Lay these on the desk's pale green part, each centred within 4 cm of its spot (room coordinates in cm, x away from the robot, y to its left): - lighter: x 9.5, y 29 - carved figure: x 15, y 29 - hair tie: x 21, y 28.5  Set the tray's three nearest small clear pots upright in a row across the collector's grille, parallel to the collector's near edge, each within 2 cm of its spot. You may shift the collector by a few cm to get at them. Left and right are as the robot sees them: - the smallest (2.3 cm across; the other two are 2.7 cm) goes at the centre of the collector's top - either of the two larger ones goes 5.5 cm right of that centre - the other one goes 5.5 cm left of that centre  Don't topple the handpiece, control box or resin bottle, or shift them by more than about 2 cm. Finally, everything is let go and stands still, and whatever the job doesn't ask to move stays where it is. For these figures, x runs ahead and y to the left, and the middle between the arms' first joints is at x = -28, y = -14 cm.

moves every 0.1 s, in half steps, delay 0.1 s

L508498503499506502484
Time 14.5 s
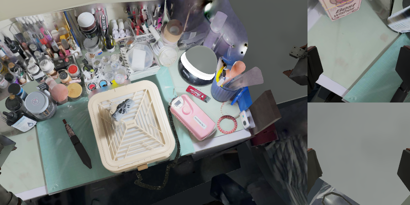C573 R598729348489595528551481584072e658705292 L390729276492596526551482584072e440710220

L517496506497510503484
L535494514494522506500
L550490521492532510500e480508495
L568486529489544513500e477506499
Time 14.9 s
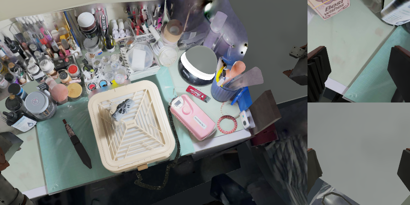C573 R598729348489595528551481584072e658705292 L395728278492597524562486577056e440710221

L580486533486554516500
L593486542490558511500
L603486545493558508500
L610486548497560503500e489490520
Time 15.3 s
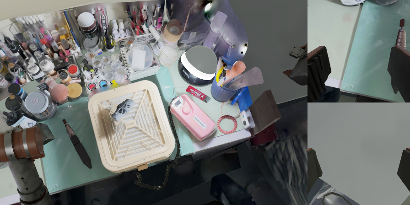C573 R598729348489595528551481584072e658705292 L413725286490598519588499548056e439710223

L616488550500562500500e482490521
L609488547499560502500
L609488546500560500500
L605486544500562500500e479474537
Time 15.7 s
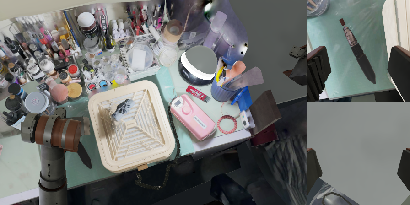C573 R598729348489595528551481584072e658705292 L437723297499598521600501503056e438706228

L600486540500562500500e466470543
L590488539500560500500
L590490539500558500500
L574490531500548500500e477460543
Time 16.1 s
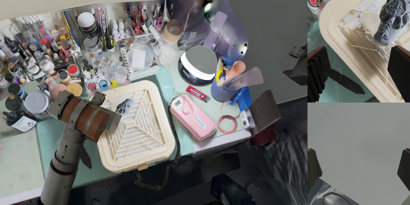C573 R598729348489595528551481584072e658705292 L459721306509598519591500458056e435700236

L560492522500540500500e466462539
L533498513499528502500
L519498506499516502500
L510498501500506500500
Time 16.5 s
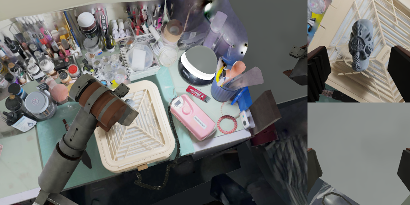C573 R598729348489595528551481584072e658705292 L470719311514598516577500436056e432693243

Le484496505
Le482496504
L497502497
hold
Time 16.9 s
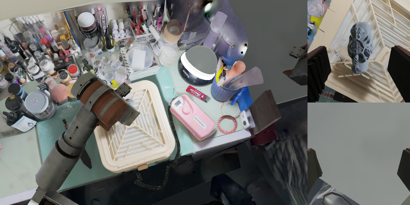C573 R598729348489595528551481584072e658705292 L471719312514598516575500434056e430692244

hold
L501514496
L503530497
L503546499
L503556499e473510493
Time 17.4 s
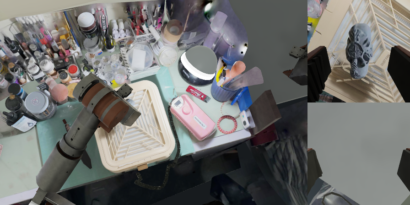C573 R598729348489595528551481584072e658705292 L471723312514598517575500434056e429693243

L501546498e467504497
L497534497
L499516497497500501460
L501506496497500501460
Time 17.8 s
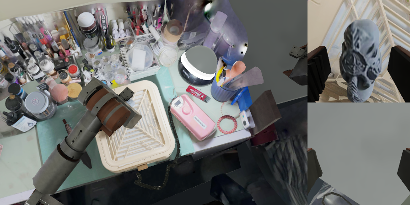C573 R598729348489595528551481584072e658705292 L472731312514598516575500434046e425695242

L501502498500500500464
L501500498500500500474
L501500496500500500474
L501500496500500500474
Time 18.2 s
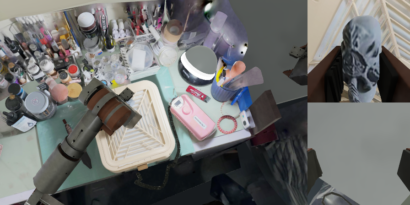C573 R598729348489595528551481584072e658705292 L471732312514598516575500434027e426695242

hold
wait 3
L498490499
L498480499
L500486500500486500490
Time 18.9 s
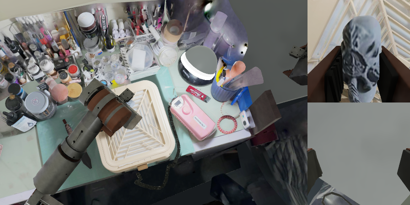C573 R598729348489595528551481584072e658705292 L471731312513598516575500434027e426695242

L499492502500474500490e499496504
L495494496498460499490e500500500
L485496493498446499490
L464492481500440500490
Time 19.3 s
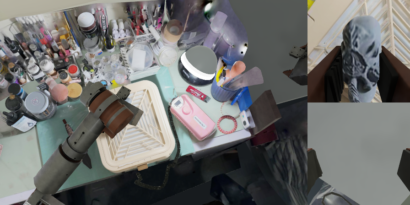C573 R598729348489595528551481584072e658705292 L470728312509598518590500455027e426695242

L443488468500440500490
L426486458500438500490e477526473
L416486455500436500490e469524473
L403488450500438500490
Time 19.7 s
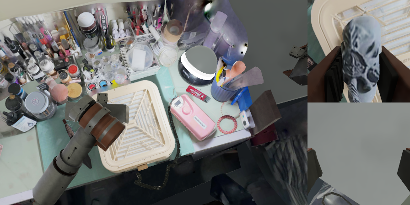C573 R598729348489595528551481584072e658705292 L457725304500598520600500502027e425700237

L397488444500438500490
L397498444500436500490
L398506446500436500490
L402518448500438500490e474528457
